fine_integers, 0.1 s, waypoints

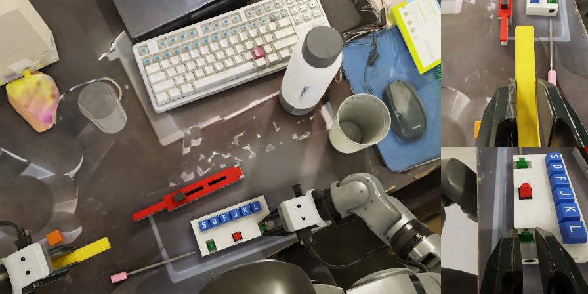R 137 -68 28, -2 86 -51, 100 2 -1, 14. L 183 249 103, 7 -79 -61, -100 -10 2, 18. Camera 108 26 984, 19 -6 -98, -30 -95 0
13662,-6821,2825,-15753,-16004,-8836,1371,18257,24871,10299,17710,-15925,8545,1767

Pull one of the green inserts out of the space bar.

13660,-6794,2858,-15725,-16020,-8863,2463,18278,24865,10219,17757,-15906,8635,316
